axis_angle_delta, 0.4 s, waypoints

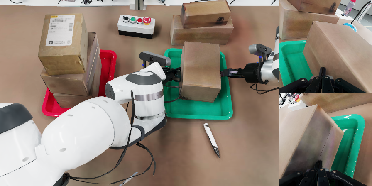R 519 -319 76, 40 66 -64, 29 -75 -59, 1. L 536 -159 76, 55 -71 -43, -60 -70 39, 0. Camera -8 -3 860, 49 0 -87, 0 -100 0

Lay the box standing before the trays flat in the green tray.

right position: 0.1 1.0 -0.9; rotation: 0.81 -0.23 0.53 1.0
left position: -0.6 -1.1 -0.8; rotation: -0.62 0.03 -0.79 1.2; gripper: 0.1
